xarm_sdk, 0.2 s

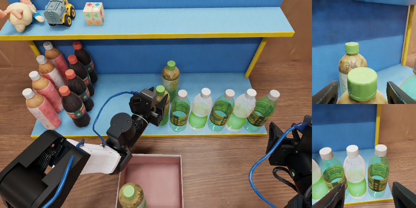R 262 -334 277, 96 -9 -28, -10 -100 0, 50. L 432 -31 198, 84 -54 8, -54 -84 -1, 50. Camera 24 -21 741, 56 0 -83, -2 -100 -1
right.set_servo_cartesian([261.6, -333.9, 276.8, -179.5, -73.7, -6.0])
right.set_gripper_position(456)
left.set_servo_cartesian([432.2, -30.9, 198.5, -6.2, -85.5, 153.4])
left.set_gripper_position(460)

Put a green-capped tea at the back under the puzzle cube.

right.set_servo_cartesian([261.6, -333.9, 276.7, -179.5, -73.6, -6.1])
right.set_gripper_position(465)
left.set_servo_cartesian([437.7, -34.0, 206.2, -1.9, -84.8, 149.6])
left.set_gripper_position(463)
